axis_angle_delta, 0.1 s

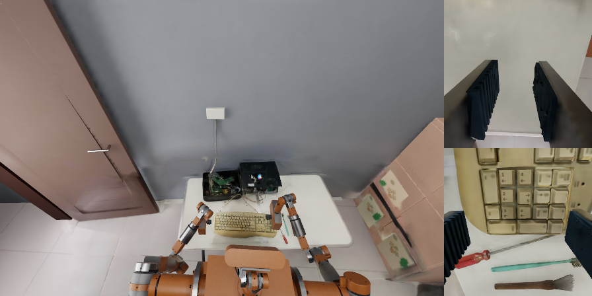R 451 -236 98, -1 0 -100, 100 -2 -1, 65. L 401 229 101, 0 1 -100, -100 -8 0, 25. Camera -105 76 1374, 70 3 -71, 5 -100 0

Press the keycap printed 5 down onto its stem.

done
